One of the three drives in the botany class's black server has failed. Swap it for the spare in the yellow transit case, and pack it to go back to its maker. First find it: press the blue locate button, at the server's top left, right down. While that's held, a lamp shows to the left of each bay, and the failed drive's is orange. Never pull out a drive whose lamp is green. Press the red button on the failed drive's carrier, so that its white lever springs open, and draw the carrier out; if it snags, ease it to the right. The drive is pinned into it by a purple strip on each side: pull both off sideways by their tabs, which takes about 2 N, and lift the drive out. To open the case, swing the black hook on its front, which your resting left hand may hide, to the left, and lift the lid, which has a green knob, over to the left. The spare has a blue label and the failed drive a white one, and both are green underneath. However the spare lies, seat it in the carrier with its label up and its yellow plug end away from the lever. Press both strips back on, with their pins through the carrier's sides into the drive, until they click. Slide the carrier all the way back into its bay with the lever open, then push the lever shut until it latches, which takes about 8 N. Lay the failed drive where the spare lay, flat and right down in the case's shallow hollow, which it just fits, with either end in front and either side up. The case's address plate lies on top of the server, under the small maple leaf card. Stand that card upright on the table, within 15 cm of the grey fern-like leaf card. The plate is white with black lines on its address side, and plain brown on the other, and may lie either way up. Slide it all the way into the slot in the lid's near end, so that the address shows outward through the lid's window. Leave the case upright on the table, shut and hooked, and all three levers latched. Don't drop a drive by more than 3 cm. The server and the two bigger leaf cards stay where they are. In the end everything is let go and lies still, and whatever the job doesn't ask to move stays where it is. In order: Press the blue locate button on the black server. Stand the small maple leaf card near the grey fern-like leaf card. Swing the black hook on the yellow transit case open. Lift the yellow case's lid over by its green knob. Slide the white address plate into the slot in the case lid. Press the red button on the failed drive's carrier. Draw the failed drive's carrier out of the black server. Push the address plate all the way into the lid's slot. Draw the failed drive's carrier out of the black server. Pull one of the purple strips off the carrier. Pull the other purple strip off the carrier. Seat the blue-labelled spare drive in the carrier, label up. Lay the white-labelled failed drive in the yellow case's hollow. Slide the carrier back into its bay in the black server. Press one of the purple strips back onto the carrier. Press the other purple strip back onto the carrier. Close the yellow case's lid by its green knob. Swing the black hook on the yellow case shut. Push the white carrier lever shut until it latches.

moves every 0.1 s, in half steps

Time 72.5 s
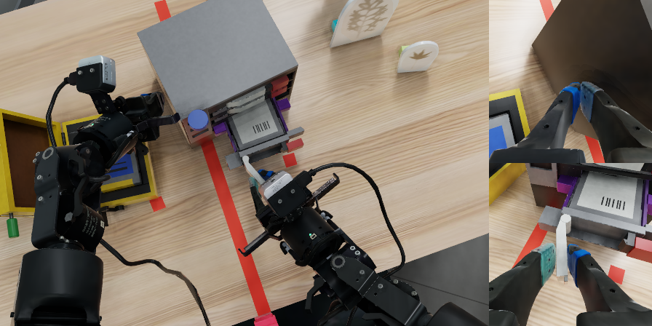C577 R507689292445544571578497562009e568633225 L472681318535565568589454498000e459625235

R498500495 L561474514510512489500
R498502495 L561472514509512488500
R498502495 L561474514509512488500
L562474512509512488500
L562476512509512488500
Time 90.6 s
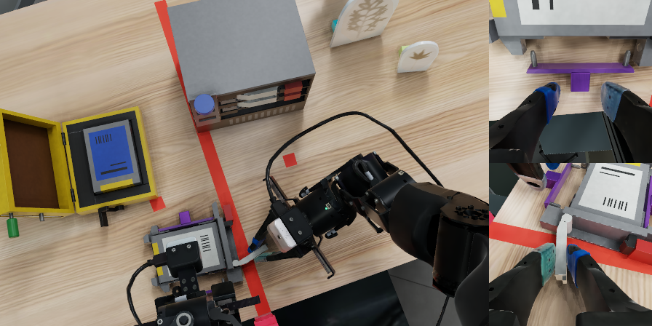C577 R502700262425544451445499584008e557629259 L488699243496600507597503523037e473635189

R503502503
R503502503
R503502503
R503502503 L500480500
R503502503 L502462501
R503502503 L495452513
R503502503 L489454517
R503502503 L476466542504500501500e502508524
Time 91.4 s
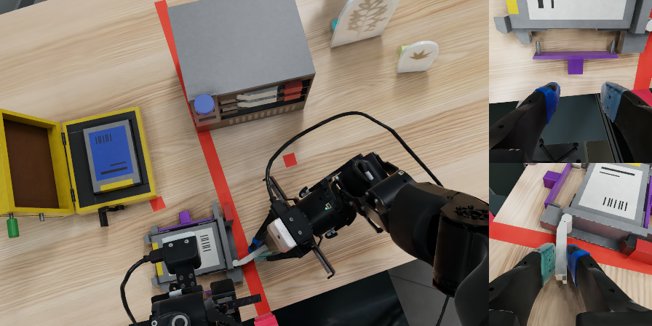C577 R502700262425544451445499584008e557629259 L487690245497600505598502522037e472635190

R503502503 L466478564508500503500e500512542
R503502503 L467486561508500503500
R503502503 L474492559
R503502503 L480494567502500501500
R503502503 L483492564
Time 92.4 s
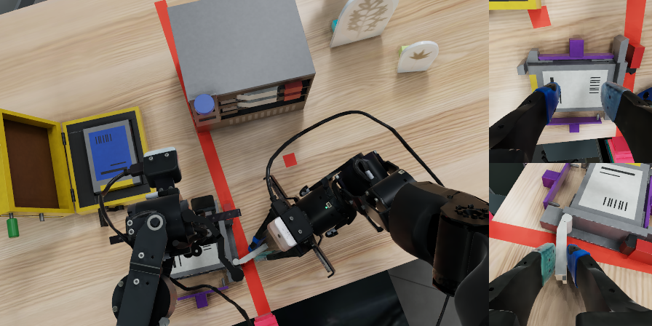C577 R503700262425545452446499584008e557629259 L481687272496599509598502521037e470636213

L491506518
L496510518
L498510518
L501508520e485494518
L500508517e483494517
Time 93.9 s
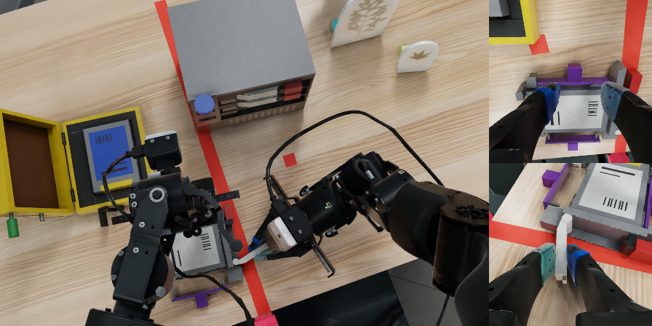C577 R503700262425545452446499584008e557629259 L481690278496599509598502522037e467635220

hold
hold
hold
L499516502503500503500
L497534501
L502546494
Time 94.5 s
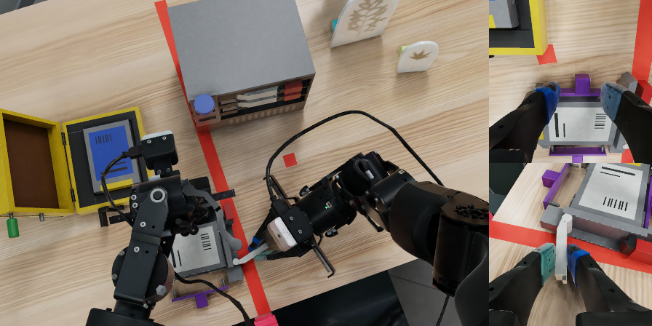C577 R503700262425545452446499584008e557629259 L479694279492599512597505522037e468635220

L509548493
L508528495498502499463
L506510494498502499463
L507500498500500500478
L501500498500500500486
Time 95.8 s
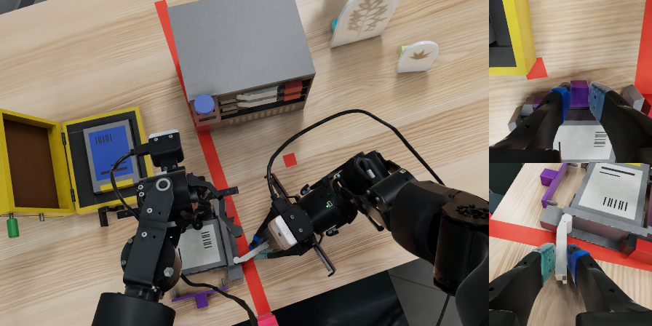C577 R503700263424545452446499584008e557629259 L480699281494599510598504522015e470634224

L492498521e488490521
L495498509
L498502499500500500524
L498502499500500500524
L498500499500500500518
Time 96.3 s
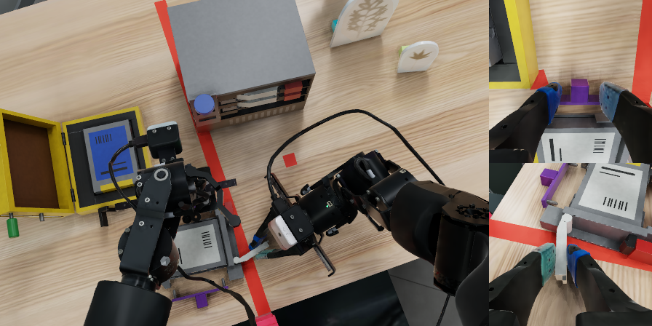C577 R503700263424545452446499584008e557629259 L479698283493599511598504521036e469633227

hold
hold
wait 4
L498482499
L500462500
L499450504506500500500
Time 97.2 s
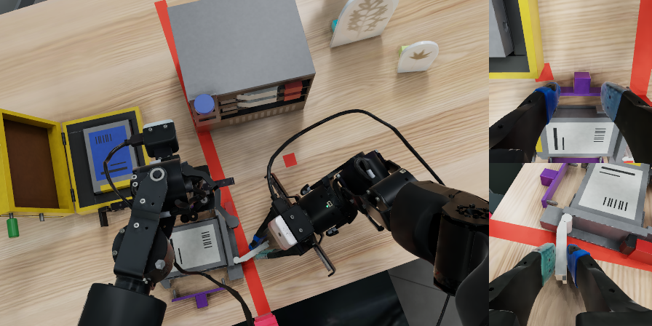C577 R503700263424545452446499584008e557629259 L479694283493599511597504522038e467633225

L499446504510500502500
L492458499522500504508
L490468498534502506508
L486474491538502507510
L488472493538500507507
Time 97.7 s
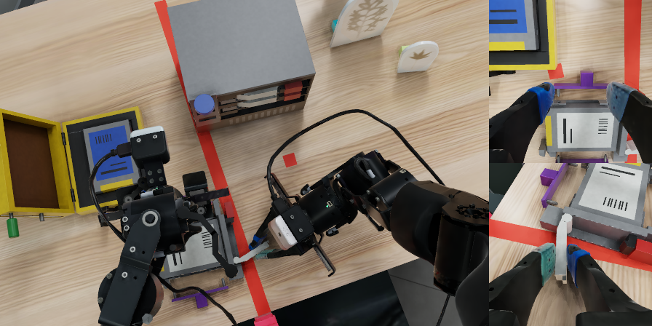C577 R503700263424545452446499584008e557629259 L476685283488593534597504522049e463635213

L484472496538500505510
L482476498538500505507
L476480496536500507510e516502431
L478482496536500507507e521500435
L474484497536498507510
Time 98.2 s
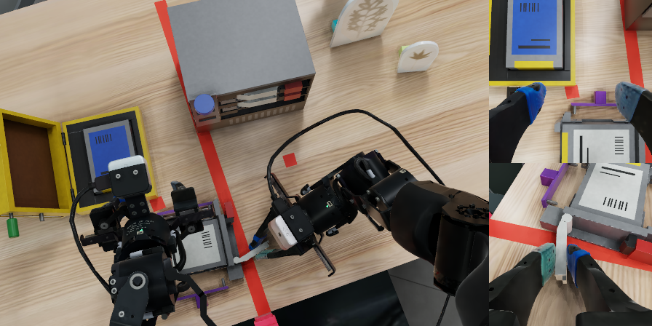C577 R503700263424545452446499584008e557629259 L470679283482575564597502524064e463635198

L473486499536500507507
L462490499535500509510
L462492499535500509508
L463498497531500507511
L467500497525500507507
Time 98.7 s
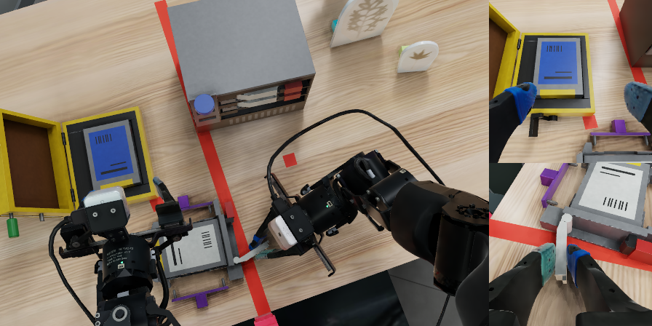C577 R503700263424545452446499584008e557629259 L461675284478548585597501524081e463633190

L474502497517498506500
L483510500512500502500
L490514503506500500500
L492516504504500501500
L495510509506500500500
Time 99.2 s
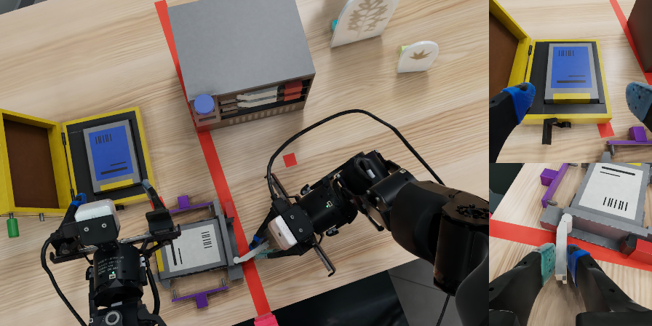C577 R503700263424545452446499584008e557629259 L458678284477540589597502524082e463633190

L495512507506500500500
L494512506506498500500
L498506506
L501502504
L503498503
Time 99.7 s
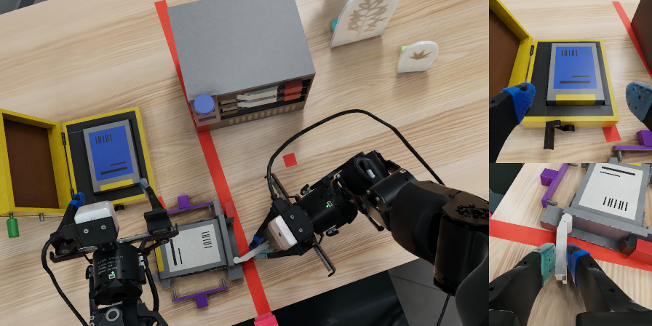C577 R503700263424545452446499584008e557629259 L456680285476538590597502525082e464634191

L503498503
L503498503
L503498503
hold
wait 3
L497506509
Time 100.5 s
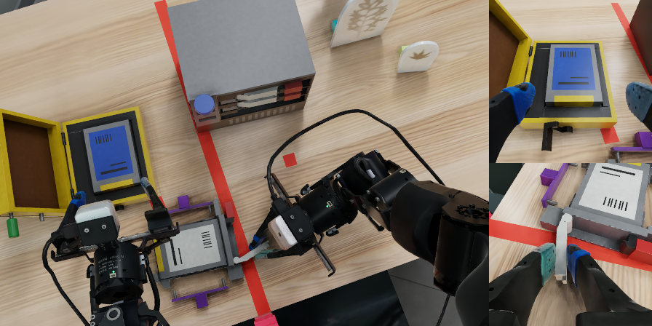C577 R503700263424545452446499584008e557629259 L457680285476537590597501525082e464634192

L491514518
L491530518
L494546517
L497556514
L497558514
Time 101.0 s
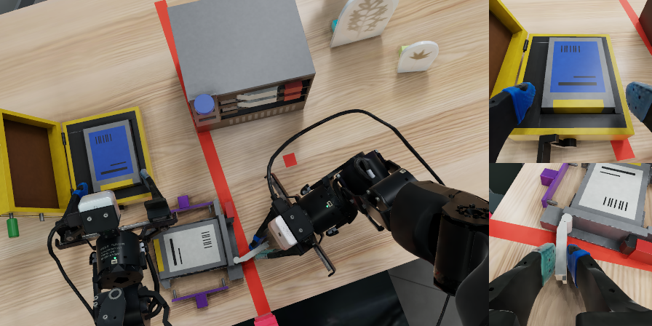C577 R503700263424545452446499584008e557629259 L455689290476536590597501525082e466636200

L498536506497500501460
L498516499497500501460
L501502498500500500460
L503502499498500499460
L503502499498500499460
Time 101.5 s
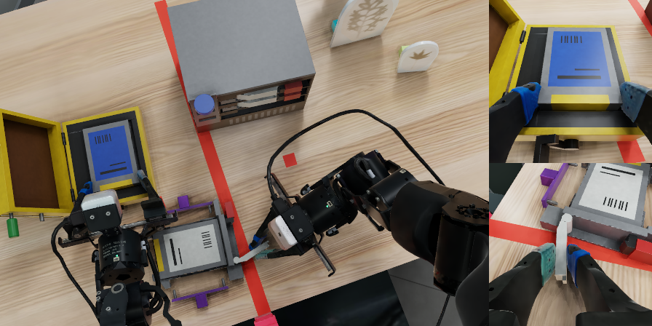C577 R503700263424545452446499584008e557629259 L454692290476537590597501526070e467636203

hold
hold
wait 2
L502480501
L503458499
L508450495503510503490
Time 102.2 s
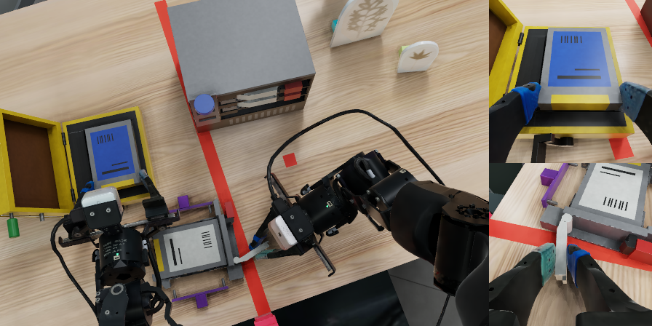C577 R503700263424545452446499584008e557629259 L456688290477539589597501525070e465636200

L516450491506518506490
L522462480503528510490
L533470474500536511490
R498500499500500500525 L536472471500538511490
R498500499500500500525 L536472472502538511490
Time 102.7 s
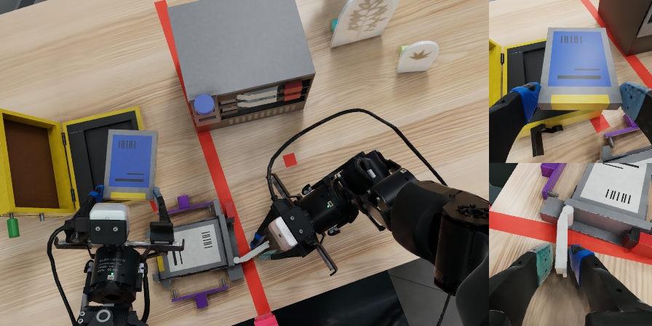C577 R504702263426548453446498584021e558629259 L463681284499539592600508498070e458632191

R491490497496500505518 L536472472503538510490
R487490495496500505500 L536472472503538510490
R501466503496500505500 L535472474503536510490
R517442512496500505500 L535472474503536510490
R512446513497500508500 L523478485502524505490
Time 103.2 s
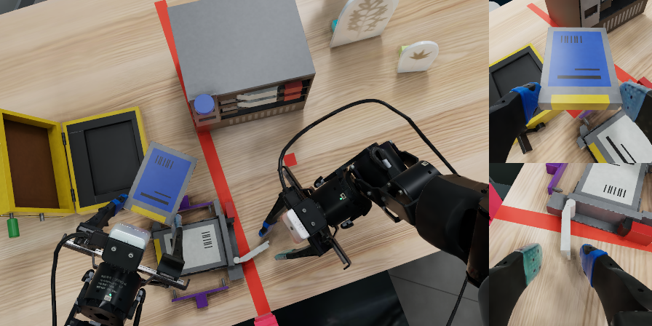C577 R509698266427550453445500584032e567626260 L472676277524540588593515468070e450626187

R495438507504502508512 L520480486502520505490
R484422503508504507512 L523480483502526507490
R487418506508504507507 L524482481502526507490
R482418502511504506519 L521482482502522505490
R479414499515504505519 L523480483502524505490
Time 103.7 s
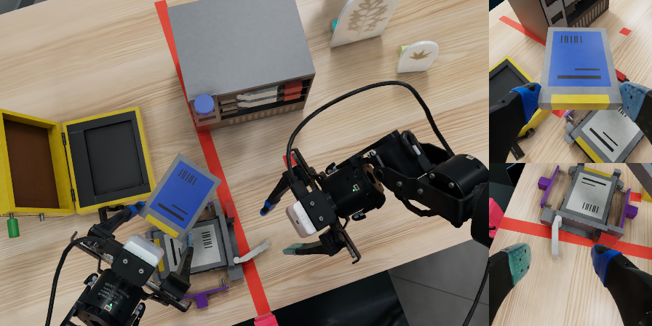C577 R510683270427557463450491586056e581618258 L478674272539543581584519449070e445622186

R479410494516502504510 L521480482502526505490
R481436493509502505500 L513482492503516503490
R481434495508502507519 L513480494503514503490
R482428498512504502519e527460508 L519480488502520505490
R477416498515502505510e526452511 L520482486502522505490
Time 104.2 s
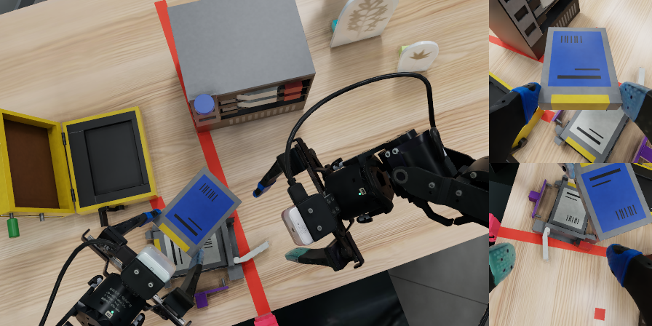C577 R508668271427564475454481587079e590610258 L482671268551545573573522436070e442620187

R481436493511500504500 L514484490503516503490
R472458488507500505508 L517482487502520505490
R465470490505500504508 L523480483502526505490
R463470491504500506505e491496518 L522478487502524505490
R469474491501498509500e493490519 L511484493501514503490
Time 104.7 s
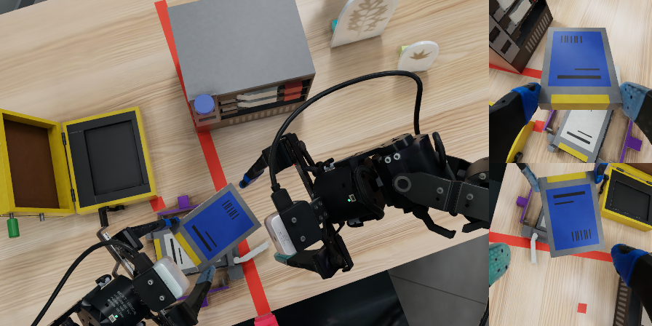C577 R504661272428567482455475586088e591606260 L487668264561548563560525424070e439617188

R484484486497496508500 L508486495502510501490
R491488488496498505500 L509488493501512503490
R491488490498498506500 L511488493501514503490
R489486490497496508500 L510486495504512501490
R489488490495496507500 L508488495504510501490
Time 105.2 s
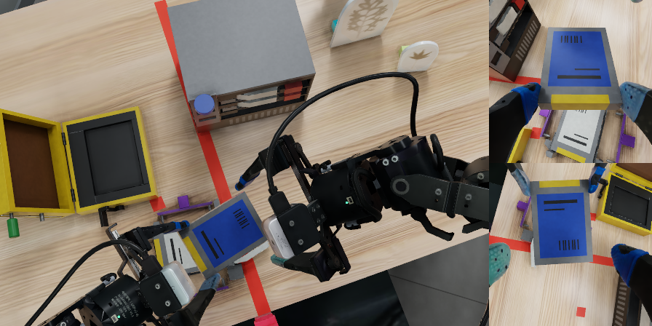C577 R503660271427566482455474586088e591606261 L490667262566550557552526418070e438617189

R492492493 L509488493501512503490
R495496496e499492508 L508488495502510501490
R497496497e499492508 L503490499e488490509
R498496499 L500492500e488490509
L499492504
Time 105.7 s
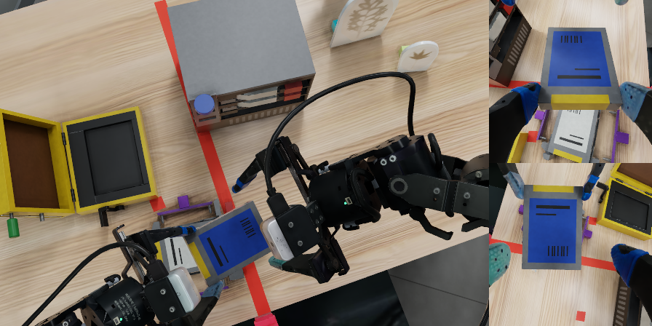C577 R502660270427565480454474585088e590605262 L491666260568551553546526415070e436615190

L500492506
L501492504
L501492504
L499494504
L499496502
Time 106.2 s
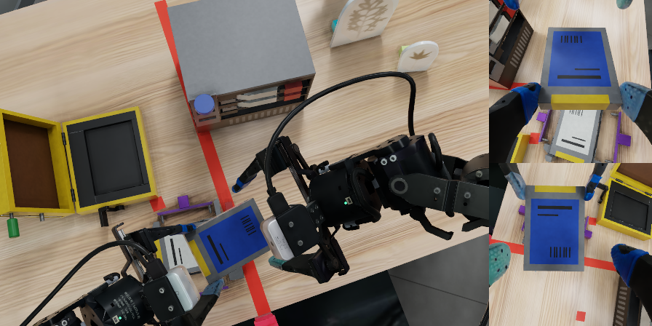C577 R502659270427565480454474585088e590605262 L491665260568550553547526416070e436615190

hold
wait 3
R500510489498502499500
R499518478495504496500
R489526477495502496500
R477526481
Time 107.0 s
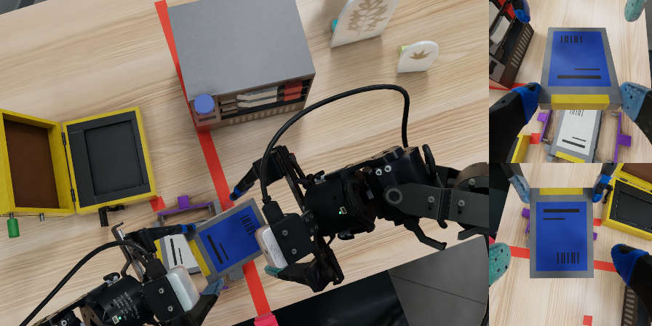C577 R501662268427565480456476586088e589606262 L491665260568550553547526416070e436615190

R478524490
R491518495
R493516495
R491516497
R489516494
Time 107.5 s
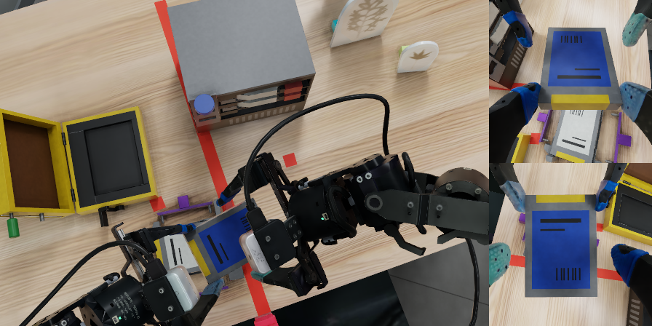C577 R497665267426565480456476586088e586610262 L491665260568550553547526416070e436615190

R491516495
R491516495
R491516495
R493512495
R499510497501500498460
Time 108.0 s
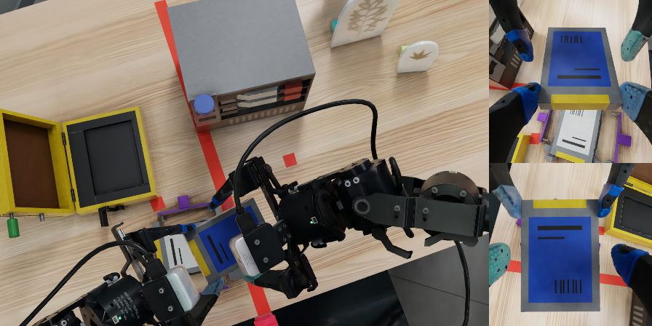C577 R495667266426565480456476586081e584612263 L491665260568550553547526416070e436615190

R501506498501500498460
R501506498498500499460
R503506499498500499460e499508491
R503506499501500498460
R503504499501500498460
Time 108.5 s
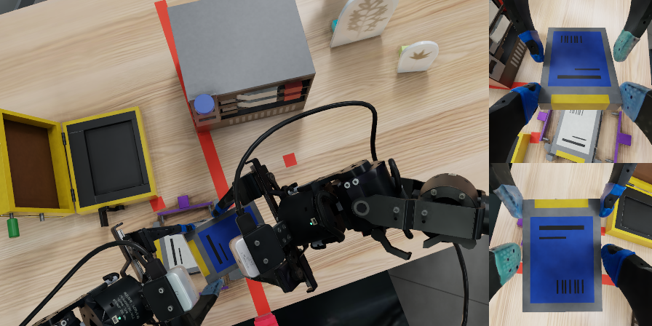C577 R495668266426564480456477587070e584613262 L491665260568550553547526416070e436615190

hold
hold
hold
hold
hold
hold
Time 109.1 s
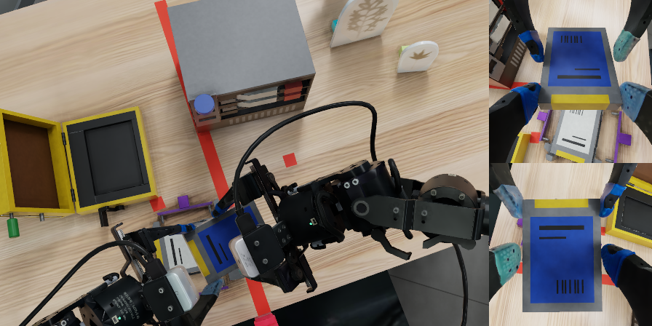C577 R495668266426565480456477587070e584613262 L491665260568550553547526416070e436615190

R502502501500500500514
R502502501500500500513
R499500502500500500511
R494494498 L496504501
R496494501 L496504501
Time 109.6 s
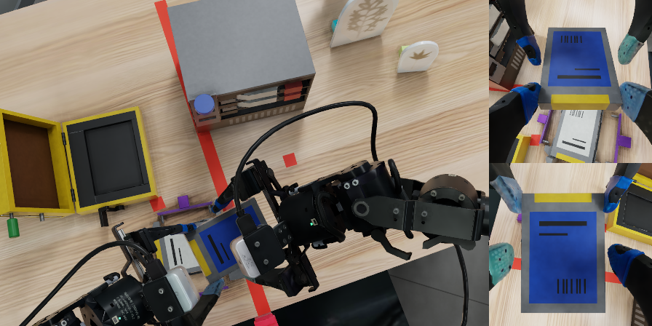C577 R495669266428566480455476586082e584614262 L491665260569549553547526416070e436615190

R496494501 L498504499
R498496499
hold
hold
R497504501
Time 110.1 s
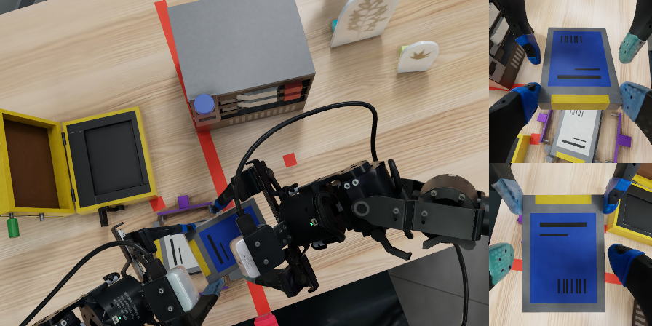C577 R495668266427565480455477586082e584614262 L491665260569549553547526416070e436615190

R496510501
R497510501500500500460
R500506500500500500460
R500502500501500498460
R500502500501500498460
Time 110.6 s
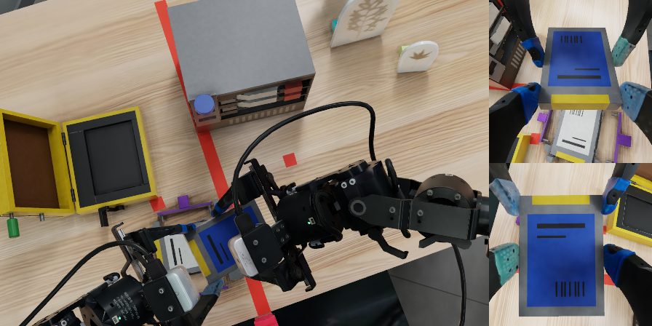C577 R494669266427565480456477587070e583614262 L491665260568550553547526416070e436615190

R500502500500500500460
hold
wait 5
L499498502500500500522
L499500502500500500522
L500500500500500500517
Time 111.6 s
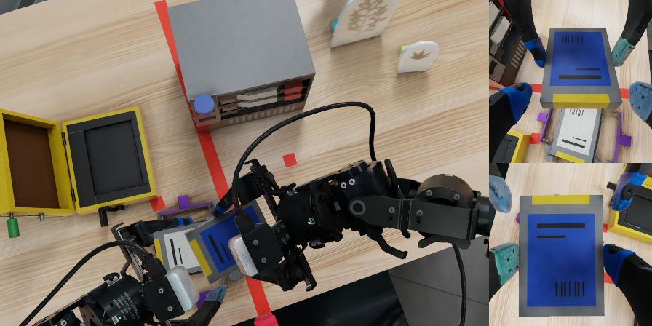C577 R495670266427566480456477587070e583614262 L491665260568550553547526416088e436614190

hold
hold
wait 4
L478486484
L458470470
L466480475
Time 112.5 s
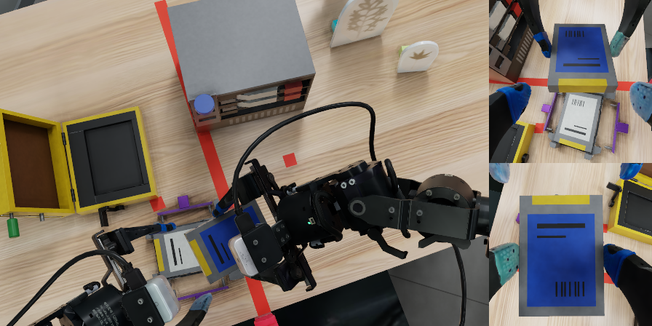C577 R495670266427566480456477587070e584614262 L486662258568550554547527416090e433610188

L482494485493502508500
L485500488489504513500
R523480506 L486514497485506522500
R545462512 L495524509483506524500
R539470516 L504514512489504513500e497512526
